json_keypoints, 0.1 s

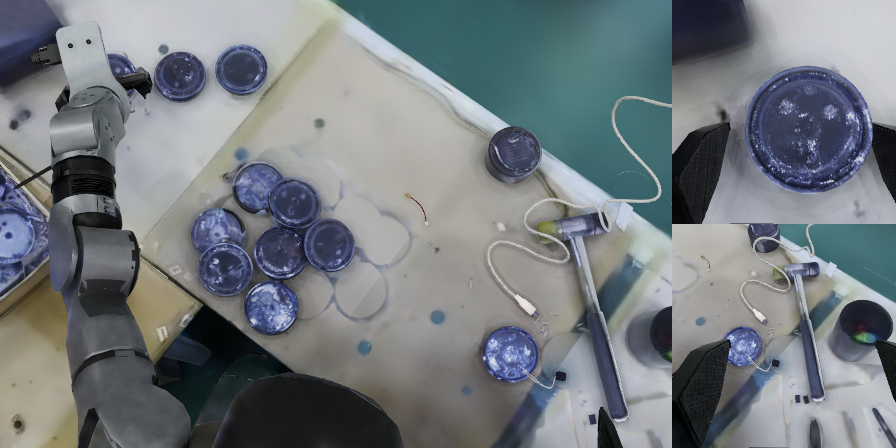R 165 -281 189, 76 31 -57, 36 -93 -3, 82. L 374 384 19, 50 32 -80, 54 -84 0, 77. Camera 91 1 973, 20 6 -98, 30 -95 0
{"right": {"points": [74.2, -318.4, 257.6, 147.1, -233.6, 190.5, 183.6, -329.0, 187.4]}, "left": {"points": [313.5, 345.5, 115.3, 399.8, 343.6, 18.9, 347.8, 425.3, 19.3]}}

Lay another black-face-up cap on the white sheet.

{"right": {"points": [74.3, -318.4, 257.7, 147.1, -233.6, 190.5, 183.7, -329.0, 187.5]}, "left": {"points": [313.3, 344.0, 128.7, 400.2, 340.7, 32.6, 348.3, 423.9, 32.8]}}
